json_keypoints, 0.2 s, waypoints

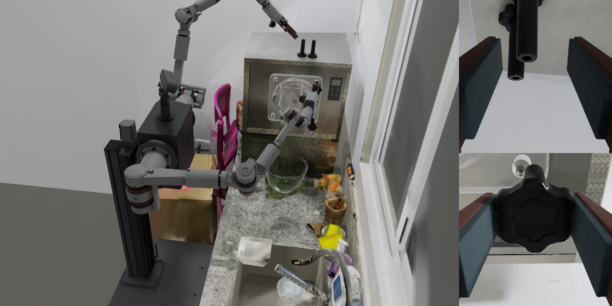R 677 248 780, 18 98 1, 0 -1 100, 40. L 556 422 966, 69 14 -71, -20 98 0, 39. Base. Head 24 24. Camera 564 -1529 1631, -13 82 -56, 99 15 0
{"right": {"points": [655.5, 130.5, 778.8, 677.5, 248.6, 749.7, 677.3, 248.3, 809.6]}, "left": {"points": [472.9, 405.1, 1051.3, 549.9, 450.9, 966.2, 561.7, 393.4, 966.2]}, "base": [0.0, 0.0, 0.000], "head": [0.420, 0.420]}

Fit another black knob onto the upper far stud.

{"right": {"points": [656.3, 132.5, 777.1, 678.3, 250.5, 767.9, 678.3, 250.4, 787.9]}, "left": {"points": [472.9, 405.2, 1051.3, 549.9, 451.4, 966.2, 561.8, 393.3, 966.2]}, "base": [0.0, 0.0, 0.001], "head": [0.418, 0.421]}
